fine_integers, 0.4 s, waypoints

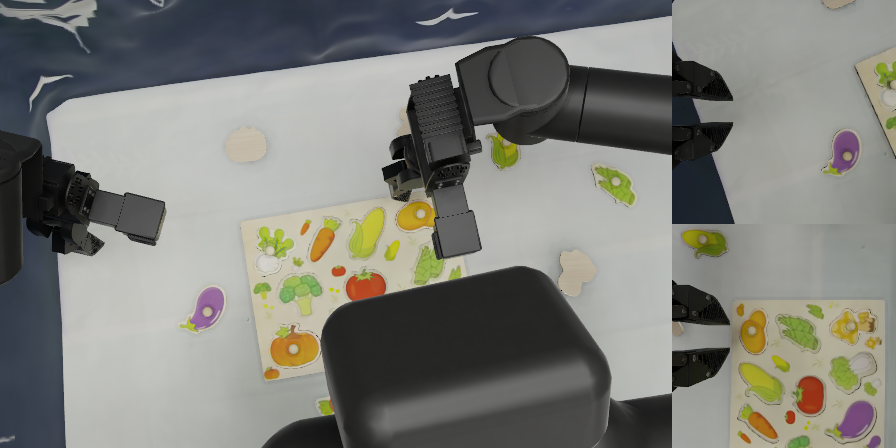R 334 -68 85, 0 0 -100, -7 100 0, 26. L 333 342 89, 0 0 -100, -94 35 0, 25. Camera 78 65 1139, 21 -3 -98, -13 -99 0
33360,-6835,8459,1035,-31371,45,2589,33293,34220,8908,-17851,25849,89,2546

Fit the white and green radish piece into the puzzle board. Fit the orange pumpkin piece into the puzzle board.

34497,-11494,9135,941,-31434,37,2642,33323,34200,8917,-17880,25838,62,2646
